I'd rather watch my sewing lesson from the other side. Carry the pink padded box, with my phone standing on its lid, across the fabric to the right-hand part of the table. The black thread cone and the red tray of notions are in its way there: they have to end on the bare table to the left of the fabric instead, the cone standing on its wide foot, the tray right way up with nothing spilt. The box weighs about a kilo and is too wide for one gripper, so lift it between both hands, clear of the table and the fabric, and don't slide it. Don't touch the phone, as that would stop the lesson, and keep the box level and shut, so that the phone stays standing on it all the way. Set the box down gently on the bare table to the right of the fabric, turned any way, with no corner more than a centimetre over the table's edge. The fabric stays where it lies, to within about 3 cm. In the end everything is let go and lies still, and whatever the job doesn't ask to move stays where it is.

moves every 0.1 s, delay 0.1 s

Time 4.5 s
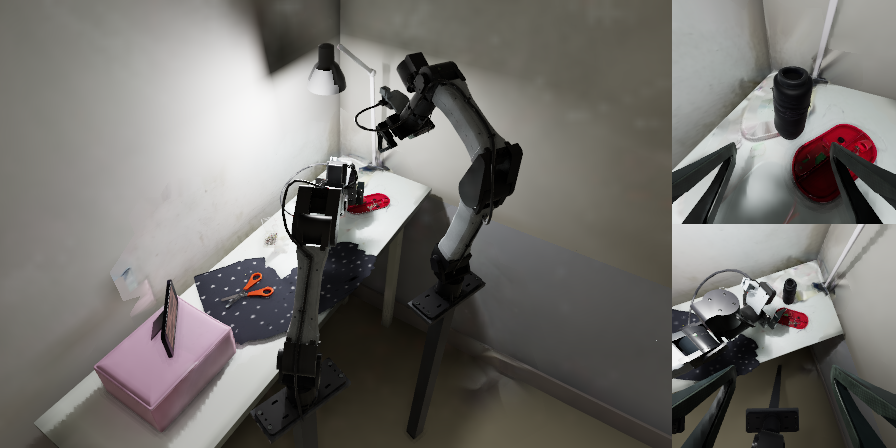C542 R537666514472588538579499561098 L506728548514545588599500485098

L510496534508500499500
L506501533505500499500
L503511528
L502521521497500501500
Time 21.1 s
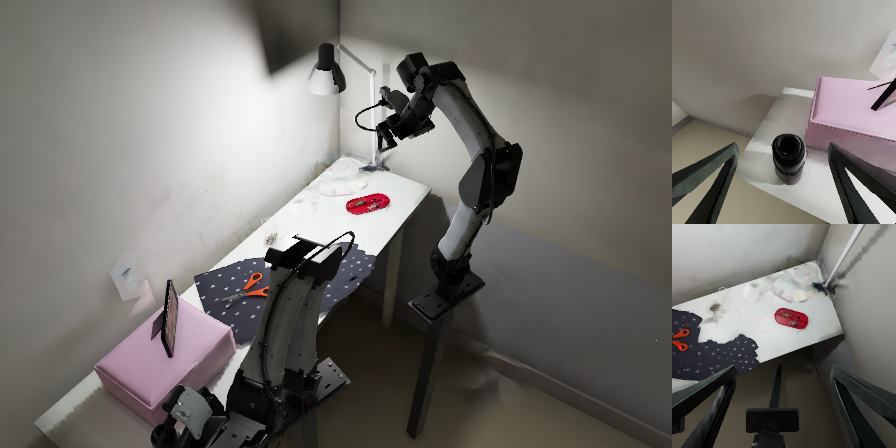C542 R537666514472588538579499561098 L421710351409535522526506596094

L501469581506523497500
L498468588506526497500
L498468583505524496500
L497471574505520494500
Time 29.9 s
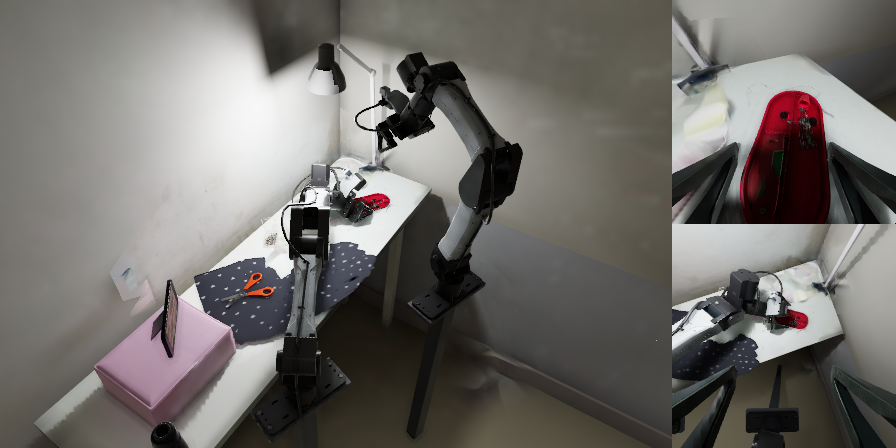C542 R537667514472588538579499561098 L522742545576547545551500414093

L500502498498499501488
L499502499498499501488
L498502499498499502488
L498502499498499502488
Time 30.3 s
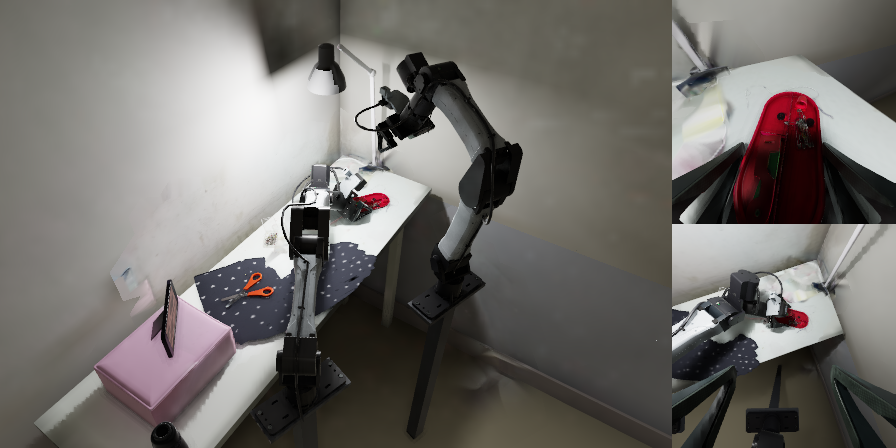C542 R537667514472588538579499561098 L523742545577546545551500414079

L498502499498499502488
L499501499498499501488
L499501499498499501494
L499501499498499501494
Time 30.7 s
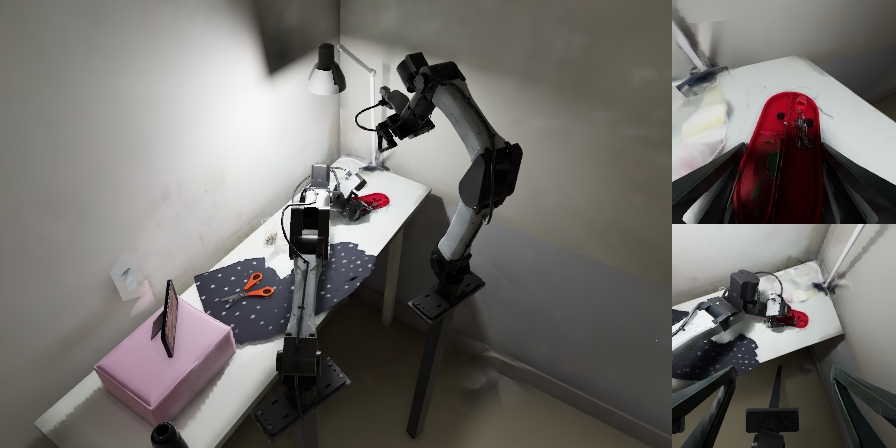C542 R537667514472588538579499561098 L523742545577546545551500414078

L499494499498499501494
L499486499498499501504
L497473497
L496461495
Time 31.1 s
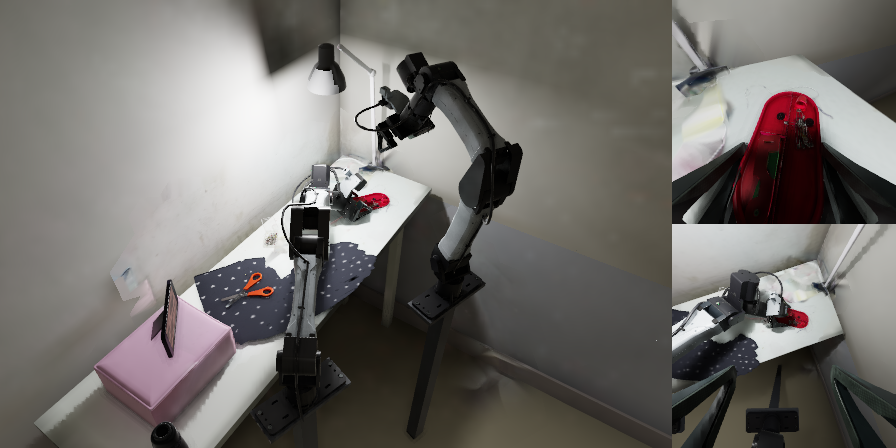C542 R537667514472588538579499561098 L523742545576547545551499414078

L489452489
L483442486
L475436479507500499500
L468429478512501499500
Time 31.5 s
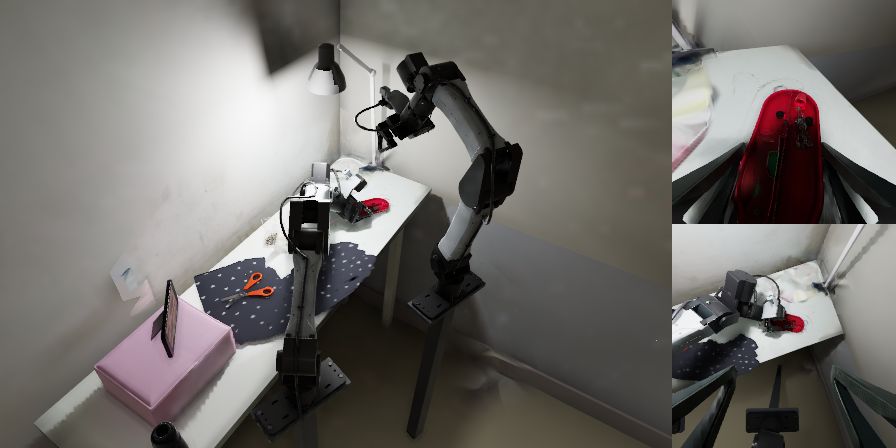C542 R537667514472588538579499561098 L522741536575554538552488415077

L460423479516501498500
L459418482520502498500
L466421484520503497500
L473427484520504497500
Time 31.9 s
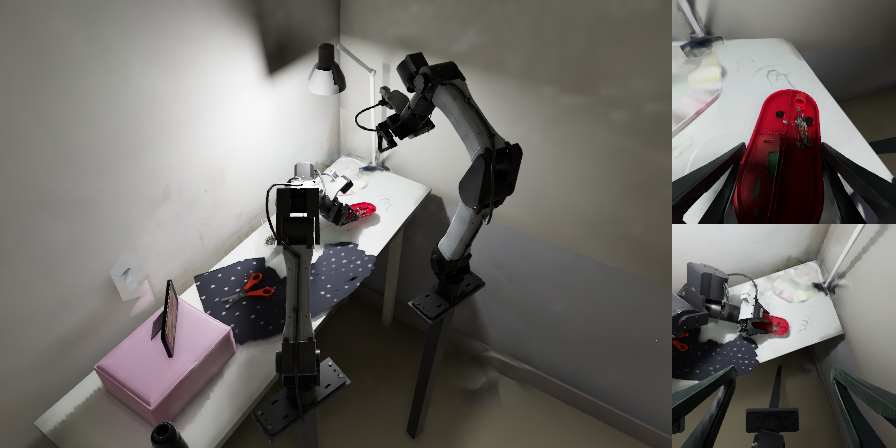C542 R537667514472588538579499561098 L509733524572557538555486418077

L486438494519505497500
L495448502517505497500
L500454509517505497500
L501456510516505497500
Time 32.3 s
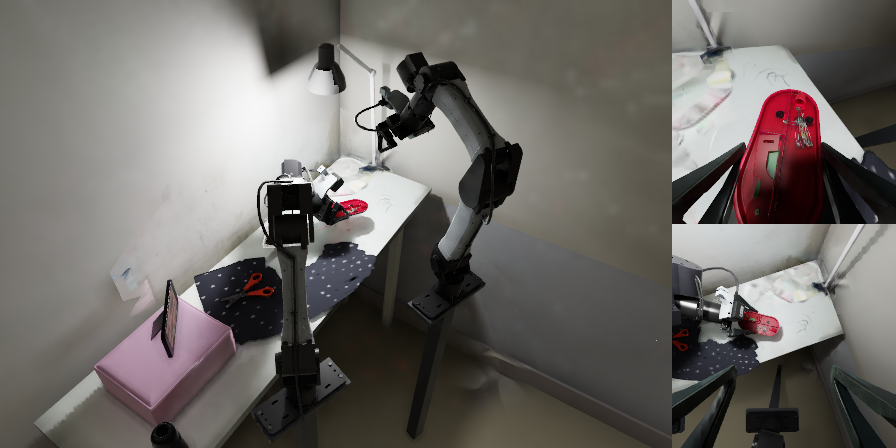C542 R537667514472588538579499561098 L504727519572556540555488417077

L501456510516504497500
L501456511516504497500
L500457511515503497500
L499464511513502498500
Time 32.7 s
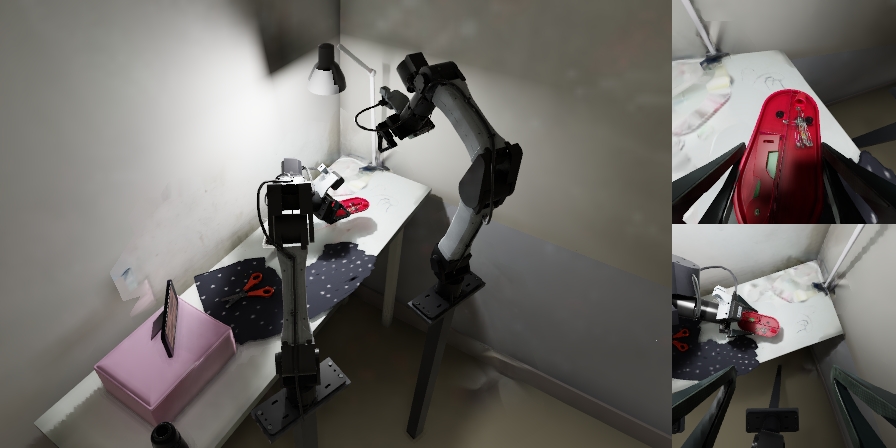C542 R537667514472588538579499561098 L505723519574554540552490415077

L497477510510501499500
L498490507505500500500
L499500503
L500503501
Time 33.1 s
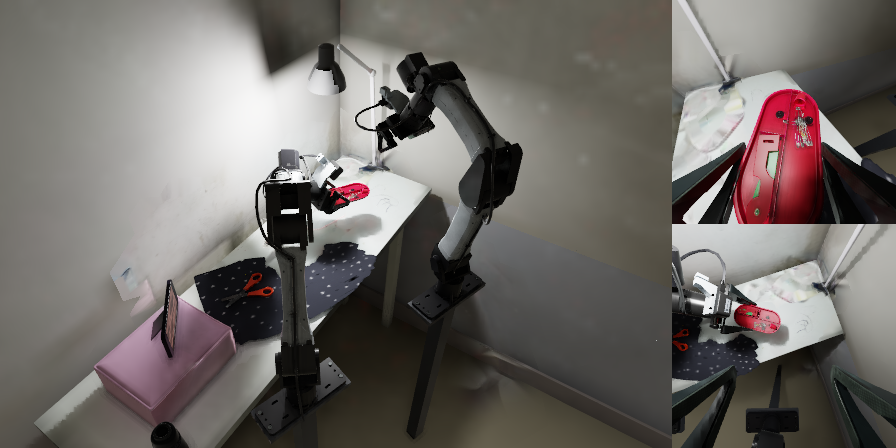C542 R537667514472588538579499561098 L504715522576548544551498414077

L500504500
L500504500
L500504500
L500504500
L500504500
L500504500
L500504500
L500504500
L500504500
L500503500
L500503500
L499503500
L500503500
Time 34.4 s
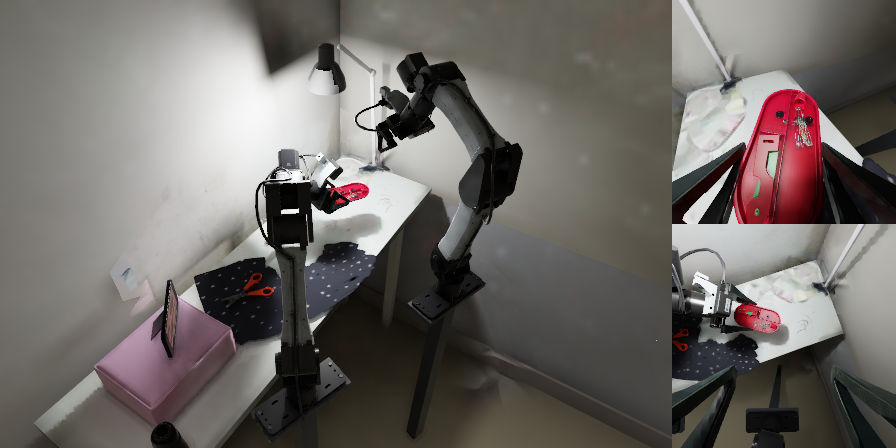C542 R537667514472588538579499561098 L504715522576548545551499414077

L500503500
L500503499
L500503499
R500500500500500500466 L492500489499497499500
R500500500500500500466 L484497480499494499500
R491504494501499501482 L470490463500489500500
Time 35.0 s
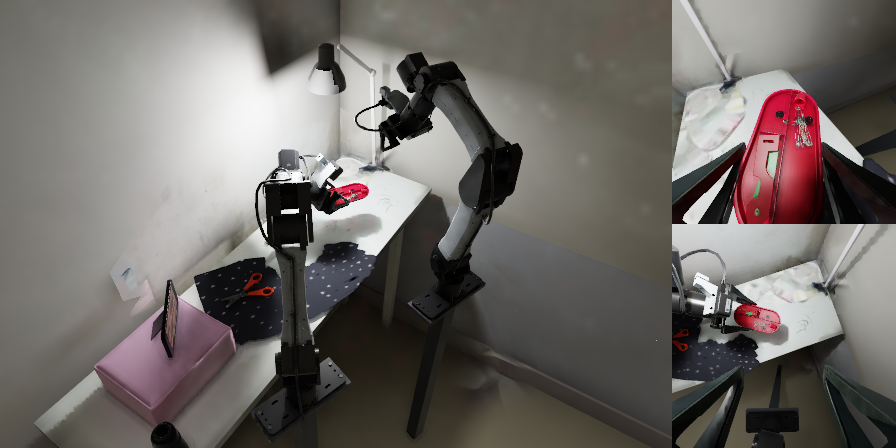C542 R537667514472588538579499561074 L504717520575549544552497415077

R481507489501498503500 L458474456504485501500
R466513480503496505500 L449460451507481501500
R456513476505496508500 L446457449509480502500
R445516472507496510500 L445464445507479502500
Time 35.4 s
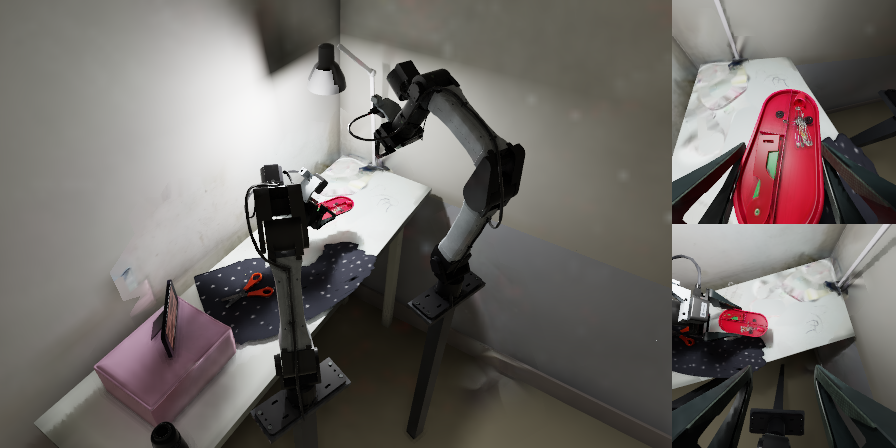C542 R530671508468588534575502566065 L491714504568551553565494424077

R439516472509498513500 L446471442505479501500
R434517473509499514500 L446475441504479501500
R432516476509501516500 L447477439503480501500
R430513478510502517500 L449479437502480501500
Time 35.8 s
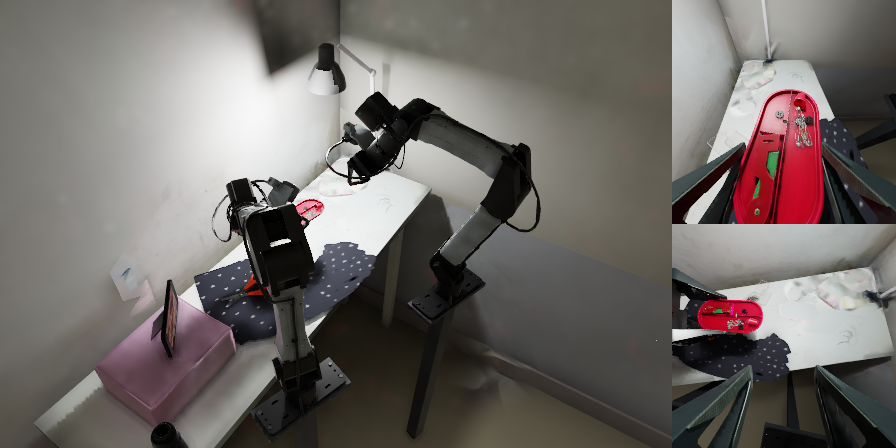C542 R510681494458585533565504576065 L472704485552549571581498442077

R428512478510501518500 L452482434500481500500
R426513477509501518500 L456485431499483499500
R425514477509501518500 L459486430499484497500
R425513475508500519500 L462489430499485496500
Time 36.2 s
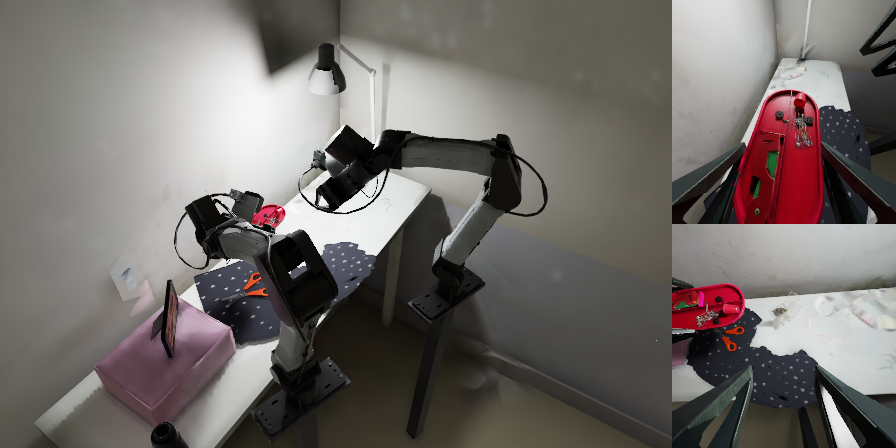C542 R489689482446577534558505581065 L450695465529548583594502466077

R424512474508499520500 L465490430499486496500
R424511473508499520500 L466489432500487496500
R423510471508498520500 L466485434501487498500
R424510469507497520500 L466486435503488499500
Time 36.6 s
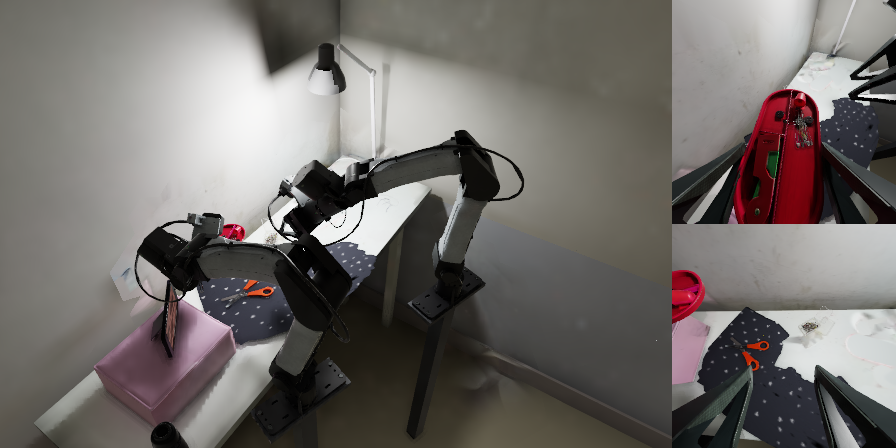C542 R467699470436569534552506586065 L431692442508550586600500491077

R424508468507497521500 L467492437503488497500
R426504467507497521500 L466496438503488497500
R427498465507496522500 L465496440504488498500
R437496466506496522500 L464495441504487499500
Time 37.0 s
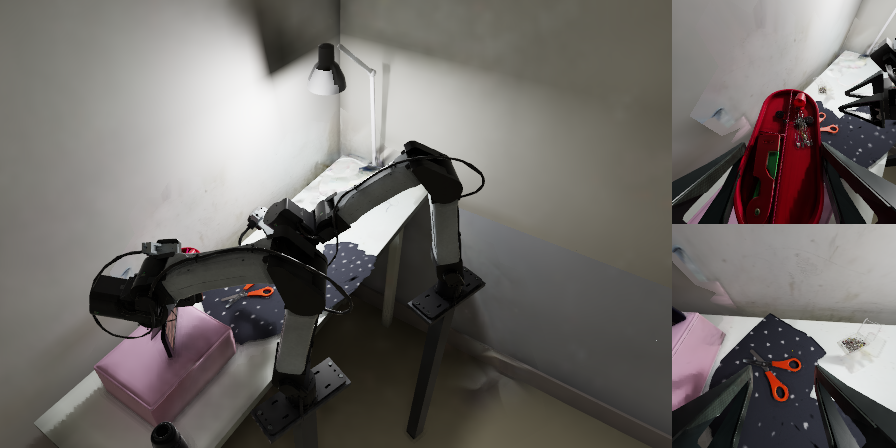C542 R447712458427561532544506589065 L413689419489551585599501513077

R447497467506496520500 L462495442505486499500
R459498472505497517500 L460495442505485499500
R466496475504498515500 L457495442505484499500
R476490485503500512500 L456498442505483499500
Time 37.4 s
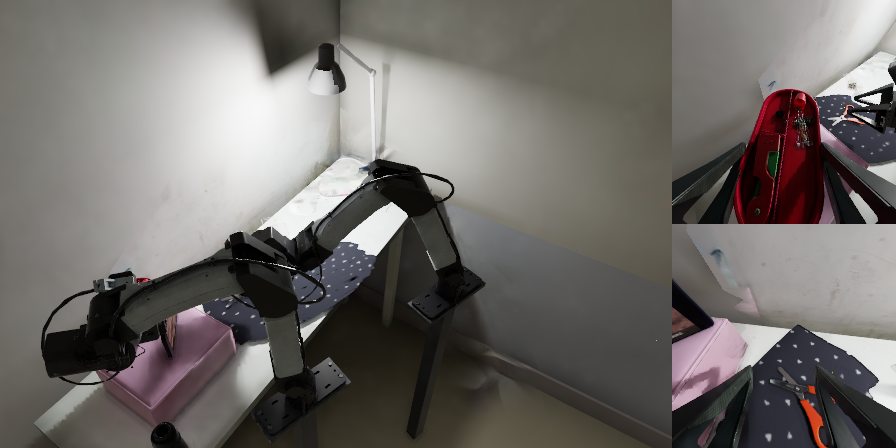C542 R433718447419550529537507593065 L397689397472551581595502532077

R484486494502501510500 L454501442505482499500
R490484500502502508500 L454515444506481499500
R492486501502502507500 L453526445505480500500
R493489501502502505500 L460539454505480500500
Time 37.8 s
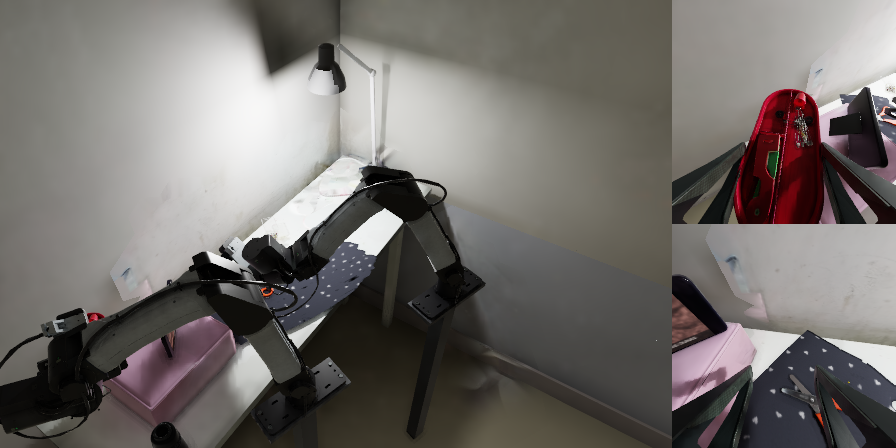C542 R430718444416546528535508593065 L381692377456550574586501551077

R494490501501502505500 L465545461504481501500
R495493500501502504500 L476551474503487501500
R497497500 L481554481502491501500
L488555490501495502500
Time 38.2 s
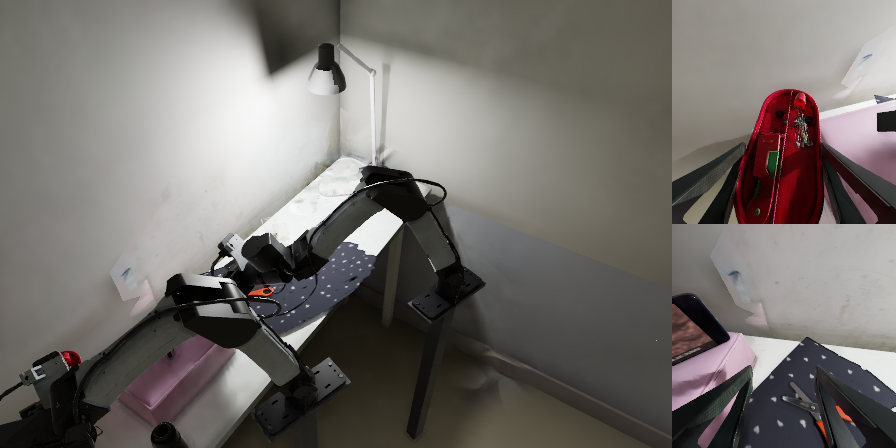C542 R428715444414542530537508593065 L372707366445549568577498564077

L495555496500497502500
L500555500
L501555501
L501551502
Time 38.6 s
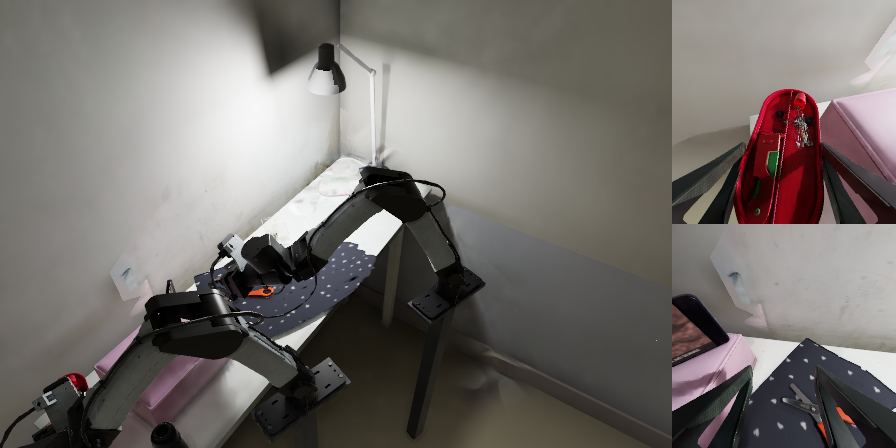C542 R428715444414541531537508592065 L371724365443549566575497567077

L501547503
L501534503
L501525502
L502519502
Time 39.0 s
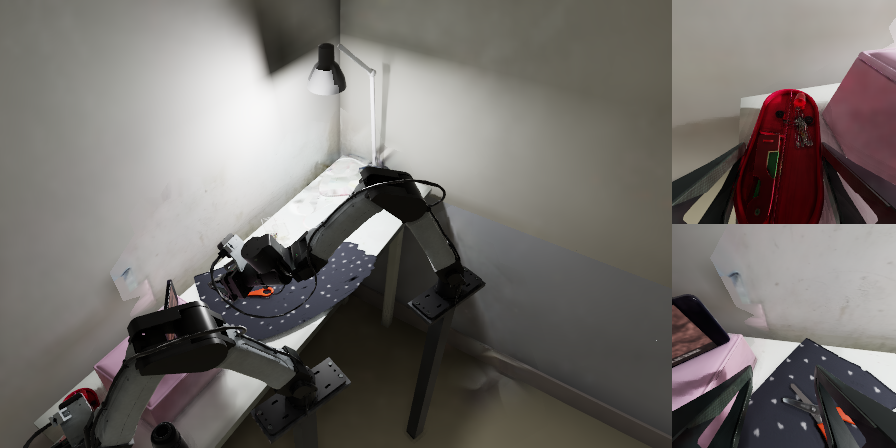C542 R428715444414541531537508593065 L371738365442549565574498567077

L503518502
L505516504
L506512504
L506509504
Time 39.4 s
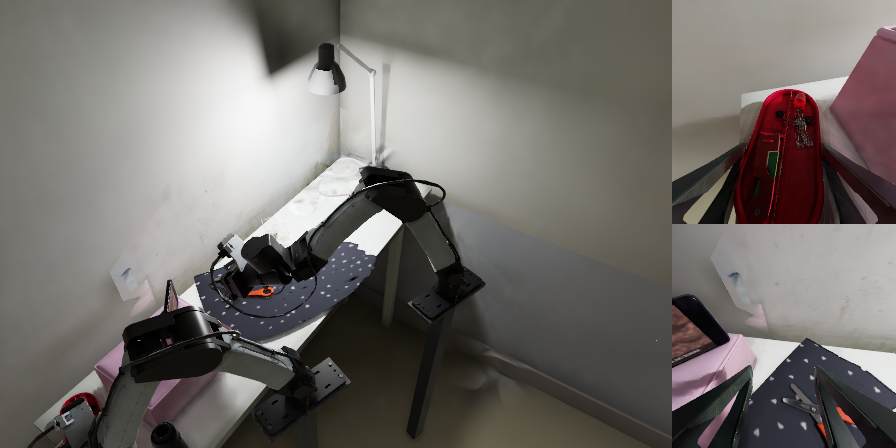C542 R428715444414541531537508593065 L370741365440548564574501567077

L506508504502500498500
L507508505503500498500
L507508505503500497500
L506507504502500498500
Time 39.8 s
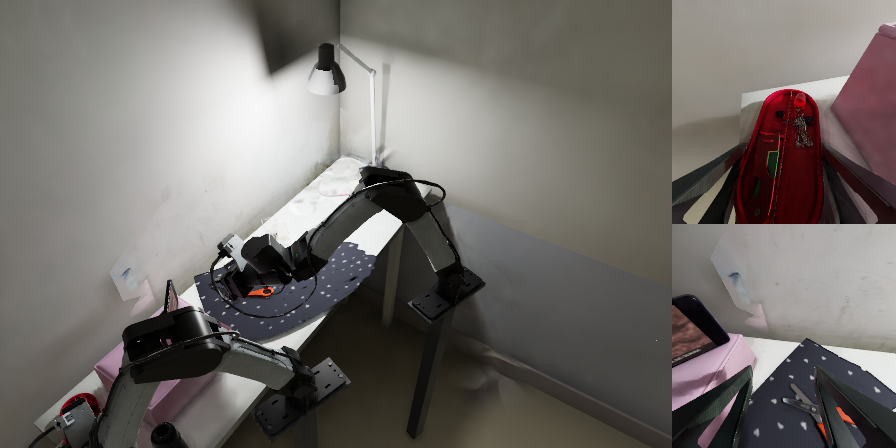C542 R428715444414541531537508593065 L370741365440548564574501568077

L504504503
L502501502
hold
hold
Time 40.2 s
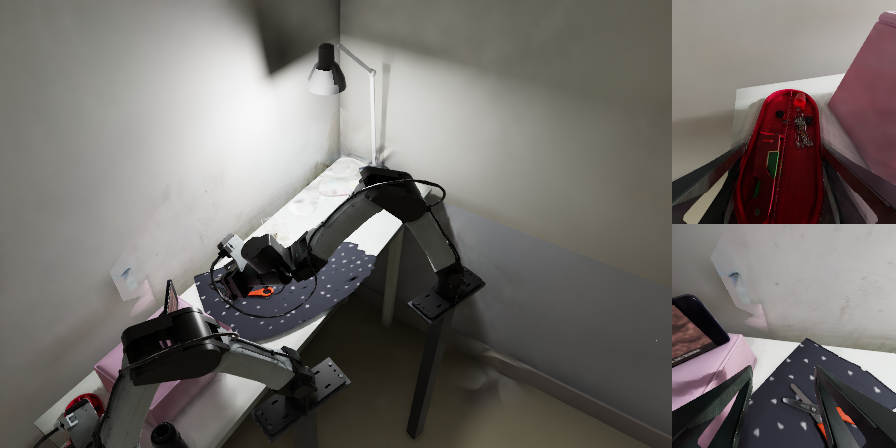C542 R428715444414541531537508593065 L371743365441548565574499568077

hold
hold
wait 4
R496508498 L501500501501501499517
R492516495 L501500501501501499517
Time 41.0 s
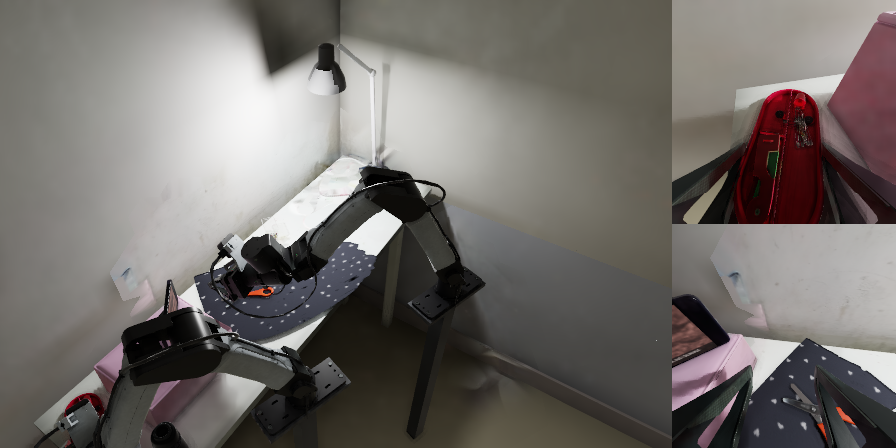C542 R428715444414541531537508593065 L371743365441548565574499568080

R486528492 L498494500501500499511
R482535490 L494488498
R482531491 L492479499502500500500
R484524493499502503500 L492471501504499501500
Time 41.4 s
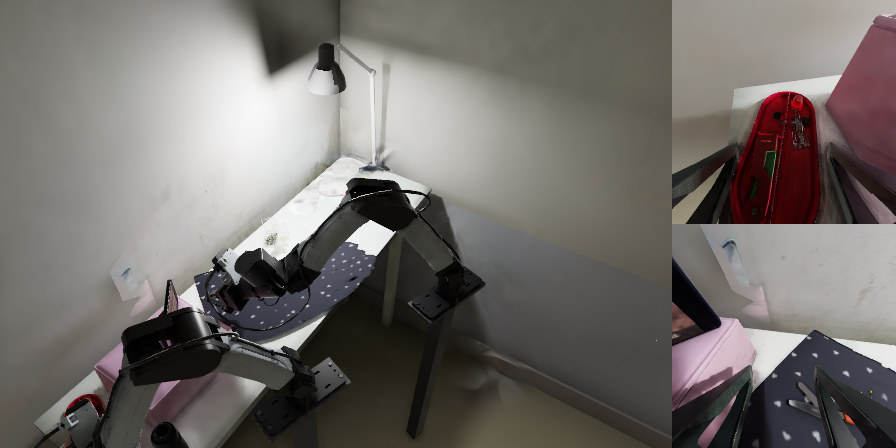C542 R424726442415544530536506593065 L372743366442548566574497568093

R489508497499503504500 L494463504508498501500
R493496500499503505500 L496456506511498502500
R496490503499503505500 L496461504508499503500
R497491504499503504500 L497472503505499503500
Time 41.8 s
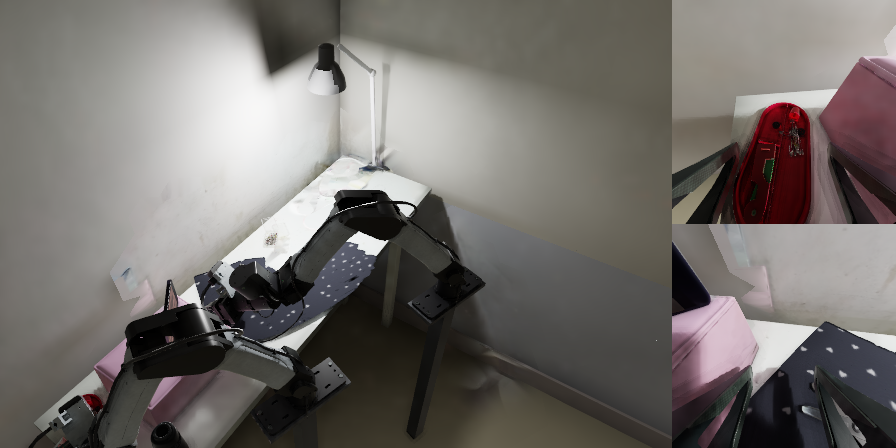C542 R421732439415544530536506593065 L371737367442544568572490568093

R498492504499503504500 L498482502503500502500
R499493504500503503500 L498485501
R499494504500502503500 L497485500500500503500
R500496502 L497485499499500504500
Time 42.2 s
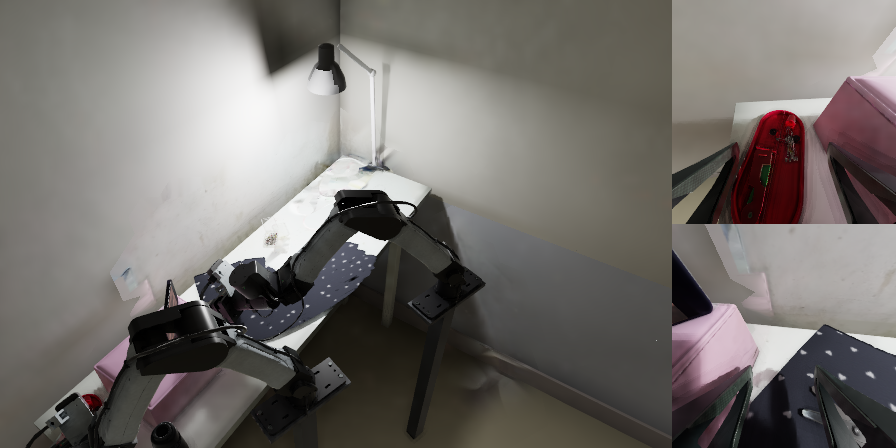C542 R421731440415543531537507593065 L372734368442542570572486568093

R500497502 L497486499499500504500
L497490499499500503500
L498496500
hold
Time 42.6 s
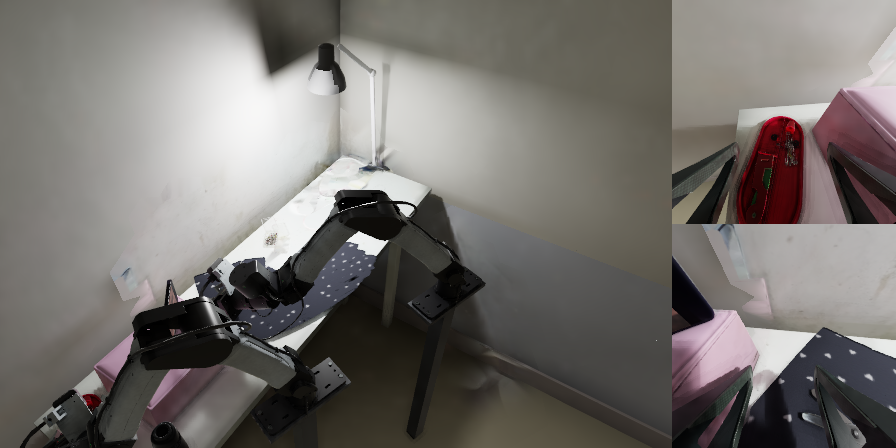C542 R420730440414541531538508592065 L371731368441540570572488568093

hold
hold
hold
hold
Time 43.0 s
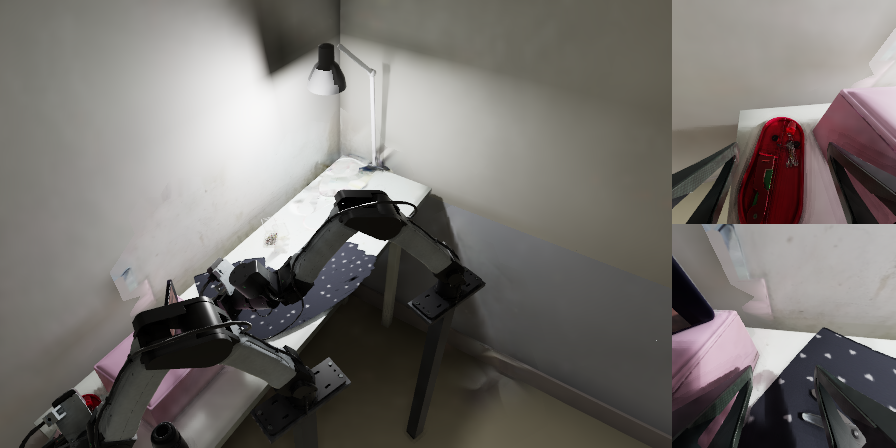C542 R420730440414541531538508592065 L371731368440540569572489569093

hold
hold
hold
hold
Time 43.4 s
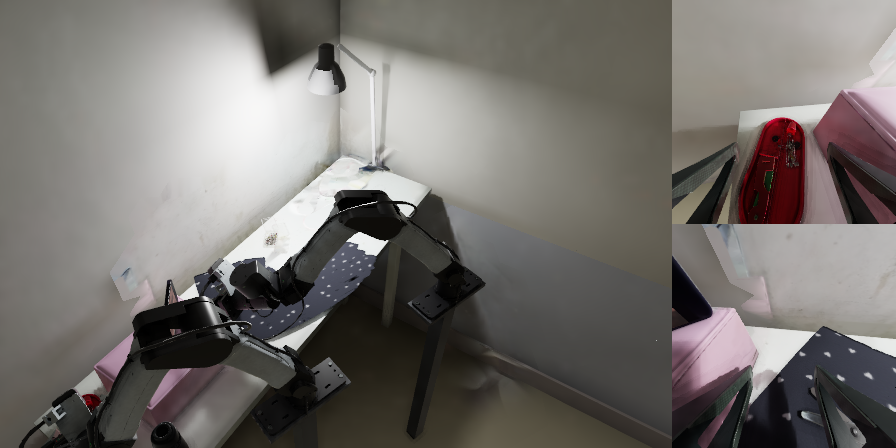C542 R421731440415541532538507592065 L371731368440540569572489568093

hold
R495501501 L499503506500500500494
R490503502 L497506512500500500494
R484505502 L494507518500500500488
R479509503 L491507519499500500488
R480515505 L489506515498499501488
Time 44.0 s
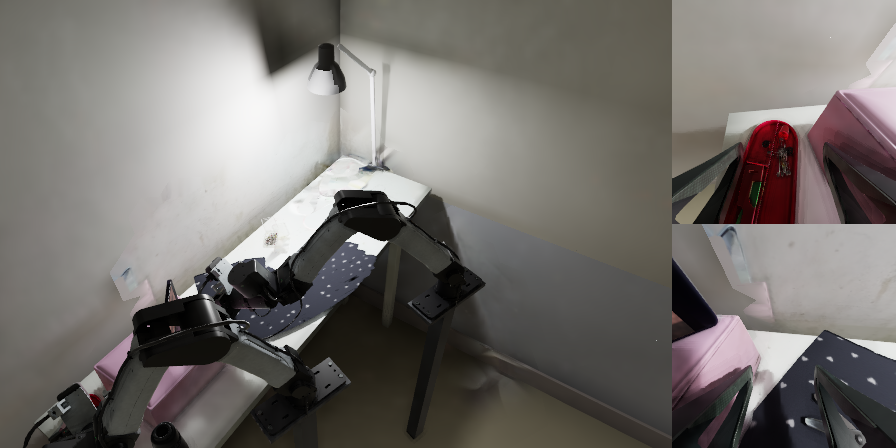C542 R418729440414539531538509592065 L371732373442539571573487567081

R484521506500500496500 L490507511498498501488
R486519501501499496500 L493506509498497500489
R486515495501499496500 L497506508498497500494
R488508481499495498500 L503506511501499497500
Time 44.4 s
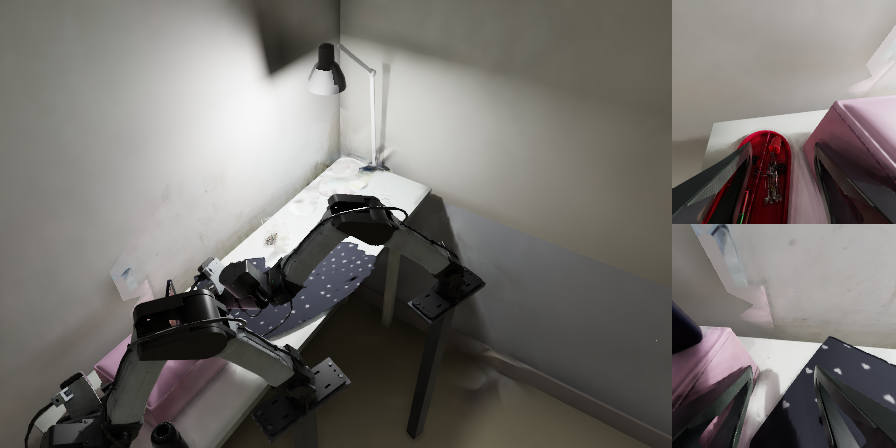C542 R414730442414539533539509592064 L369734379442539572574488566065

R488502469497491501500 L509507516504502494500
R488496454494486504500 L517509525508505490500
R486489440492483507500 L524511534511508487500
R485482422490478510500 L532512543515510483500
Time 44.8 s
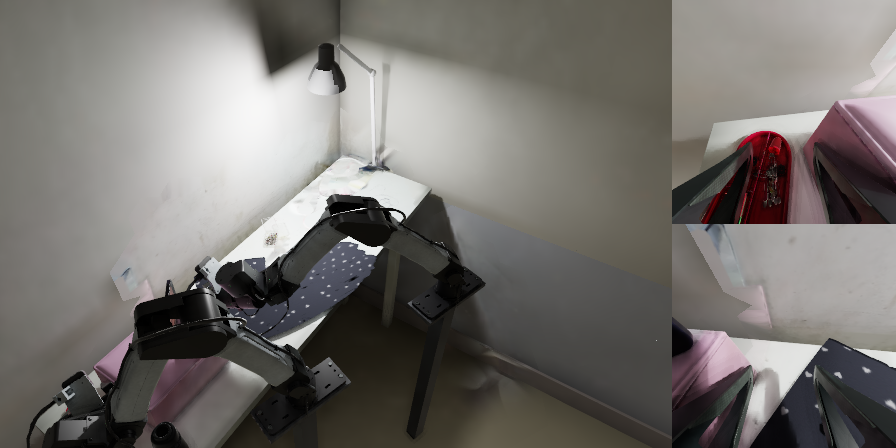C542 R412731442415540533540508592064 L369734379441539571573489567064

R484474405488473512500 L540514552519513479500
R482460405487473517500 L538509552519513480500
R479446406485473521500 L536504551520514481500
R477429405483474526500 L534496551521514483500
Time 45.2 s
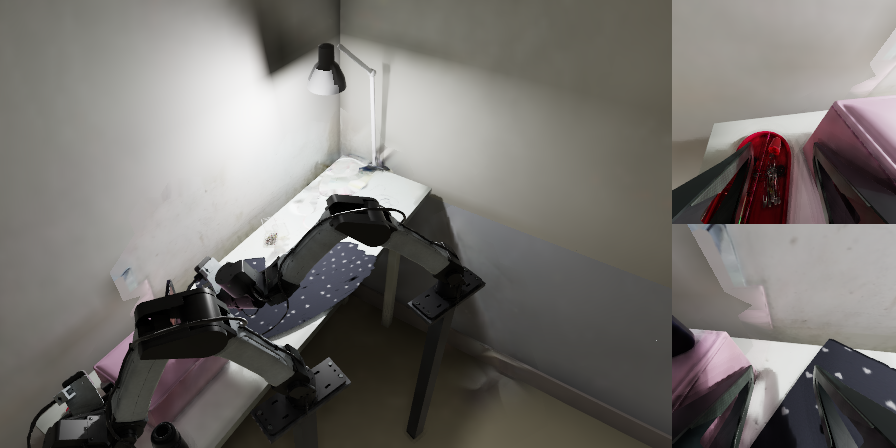C542 R412731442415540533539508592063 L369734379441539571573489567063

R476412405482474530500 L534490552522515484500
R476405405482474530500 L533484551522515484500
R476398405481474530500 L531478551521515484500
R477391405482474530500 L531470551521515485500
R479386406482474530500 L532466551522515484500
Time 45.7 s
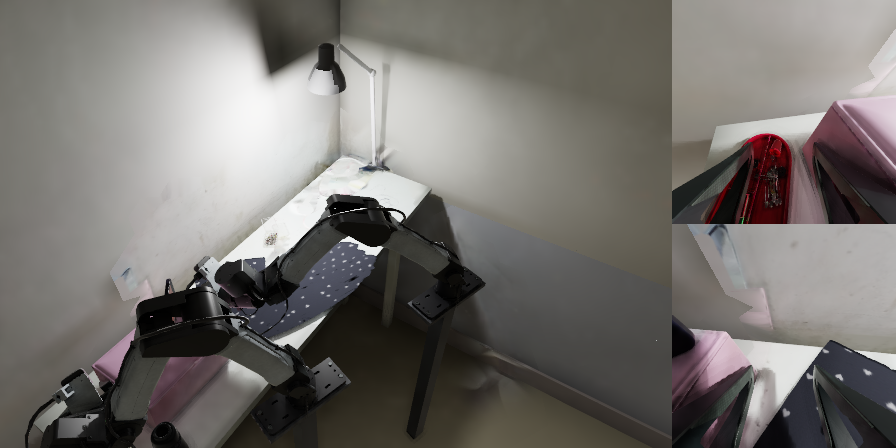C542 R412729442414539533539508592062 L368731379440539570573491567063

R482383407483473529500 L534465552522515483500
R485380407484473528500 L534464552523515482500
R486387408485473526500 L536468554523515481500
R488395410485473524500 L538472555523515480500
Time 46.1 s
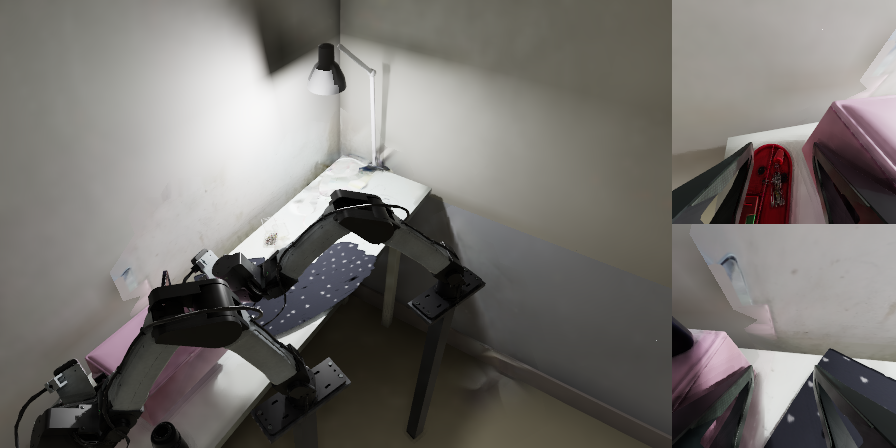C542 R411723442414538533540511591062 L368723379439538570574494567063

R487403410485473524500 L537481555523515480500
R487408409485473524500 L536487554523515480500
R485411407485473525500 L535490553523515481500
R484412406485473525500 L534489552523514481500
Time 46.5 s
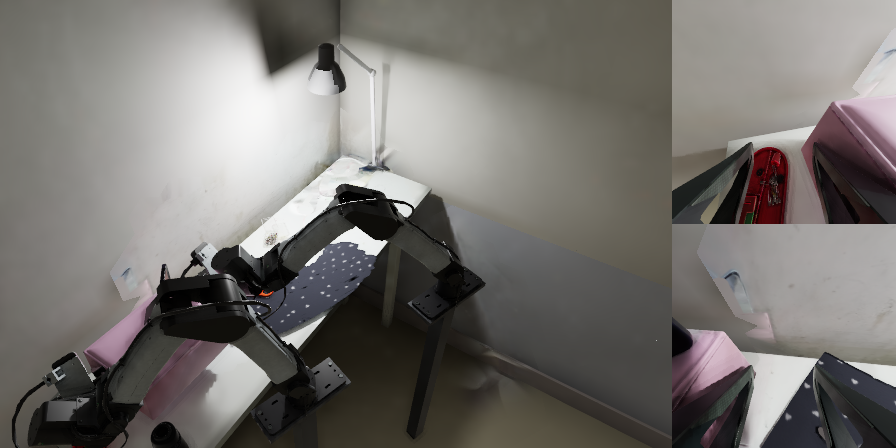C542 R412720443414539534540510591062 L369719379440539570574493567063

R484411406485473526500 L534489552523514481500
R484411406485472526500 L534488552523514482500
R484411406485472526500 L534488552523515482500
R484411406485472526500 L534489552523515482500
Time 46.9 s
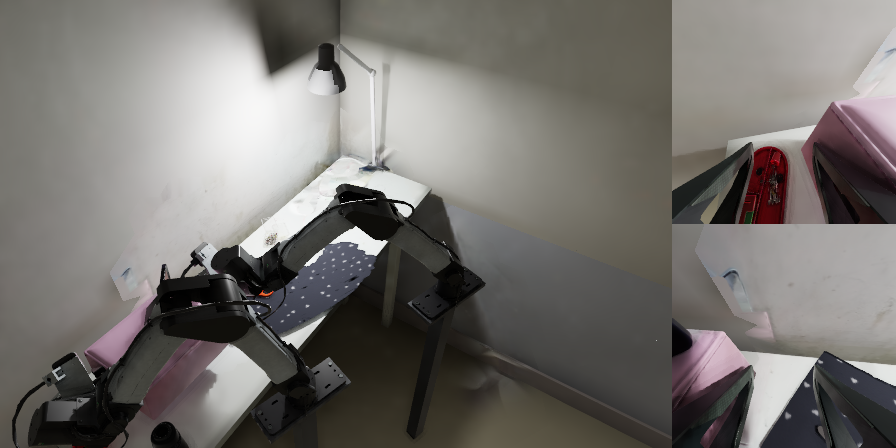C542 R412720443415540534541510591062 L369720379440539570574493567062

R487407412485473528500 L537489557522515483500
R490402419485473531500 L540490563521516485500
R497403430485473531500 L547490573521517485500
R501403437486474531500 L552490580520519485500
R504403445486474532500 L557488586520520486500
R504403450487473532500 L561487588519521486500
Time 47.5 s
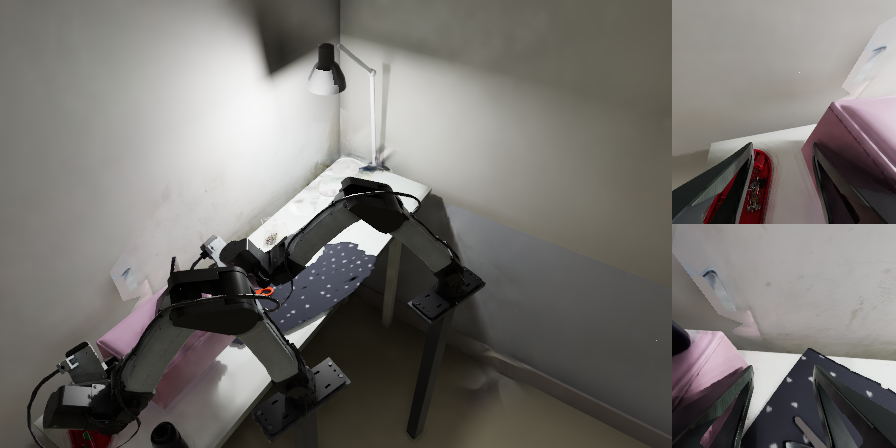C542 R418720450417541537544509589062 L374720387442540571575492566062

R507405458488473533500 L566488593518522487500
R507406463489473533500 L569488596517523488500
R507409469490473533500 L571488597516523489500
R504410471491473533500 L572486595515524490500
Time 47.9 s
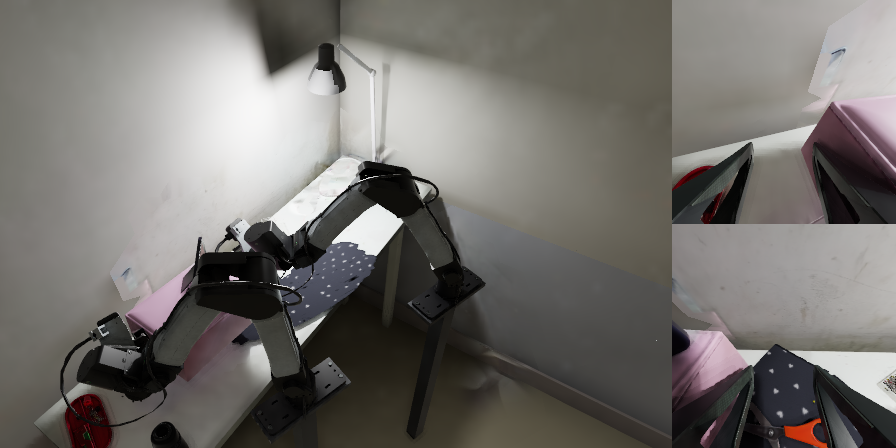C542 R431718465419542542549508587062 L384719404445540573578492562062

R502412473492472533500 L571485594514524491500
R499414474494472533500 L570483592513525492500
R498417477495472532500 L571482592513525494500
R496419479497472531500 L571481591513525494500
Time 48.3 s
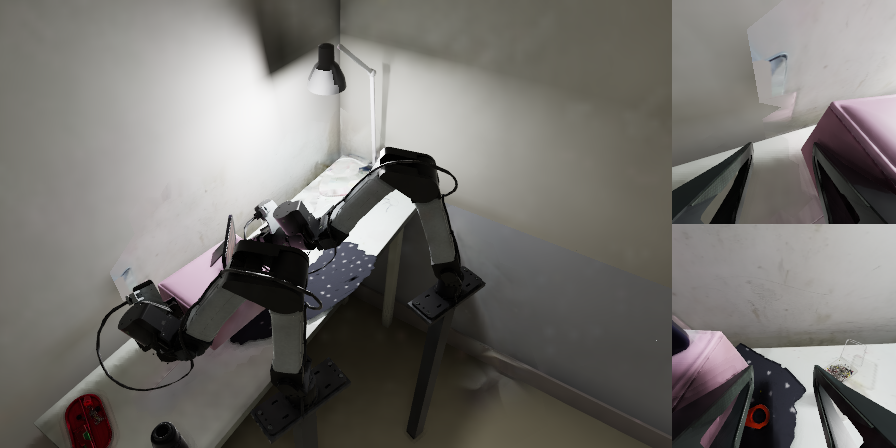C542 R447717482422542547554509584062 L396717424450541576581492558062

R495423482498471530500 L572480591513525495500
R494425483499471529500 L571477591513526496500
R492429485500470528500 L570473594514526497500
R491431487502470527500 L568468596515526498500
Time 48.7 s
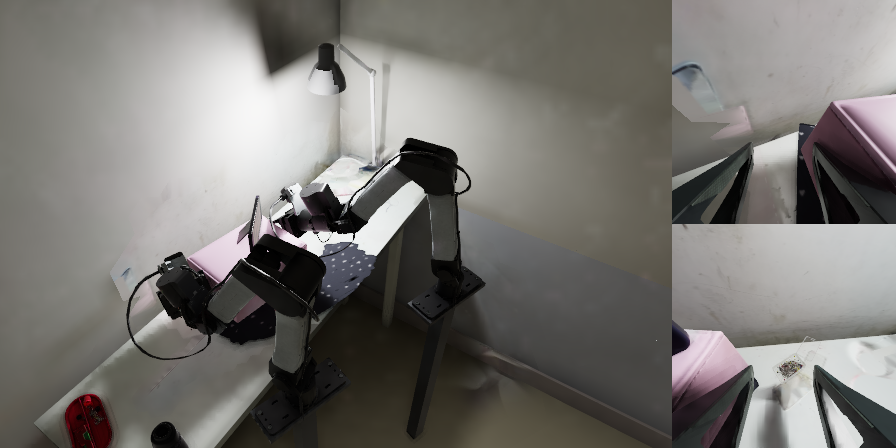C542 R460717497425542550558508581062 L406717442454541579584492553062

R490435489503470526500 L570464597516525499500
R490439491503471525500 L572460598517526499500
R489442492504470523500 L574455599519525499500
R488444493504470522500 L577450599521526499500
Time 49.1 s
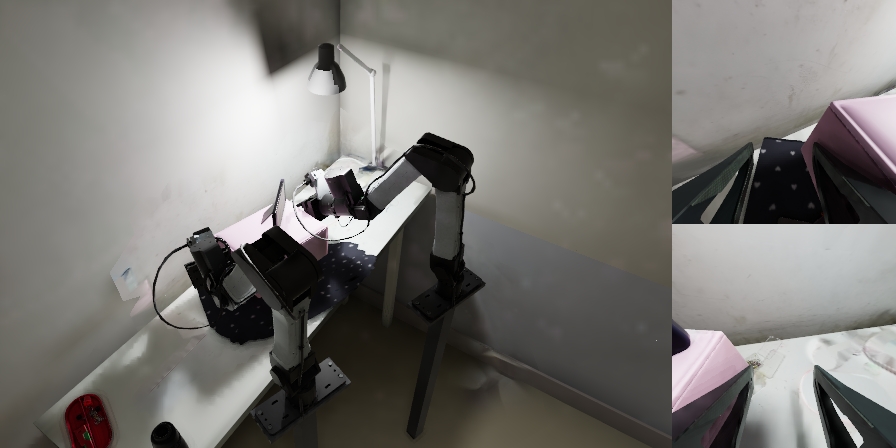C542 R477717516428543554563509577062 L419717464460542581588492548062

R486450495504470520500 L581449599522525498500
R485456497503470518500 L585448598522525497500
R484463498501470516500 L589448597522525496500
R483469498500469515500 L592448596521526495500
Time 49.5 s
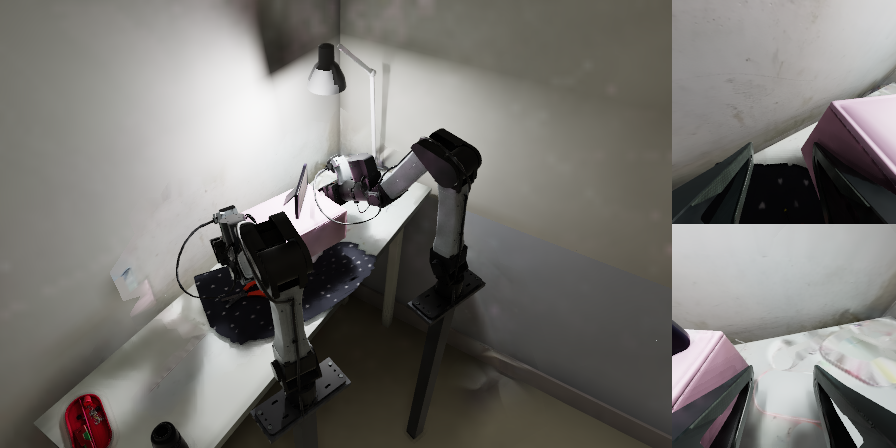C542 R492717533431543559568509573062 L432717484464542584590492542062

R481472498499468514500 L596446595522525495500
R480474499498468514500 L600443594523525494500
R481474499498468514500 L605440593524526493500
R479476499497469514500 L609438591524526493500
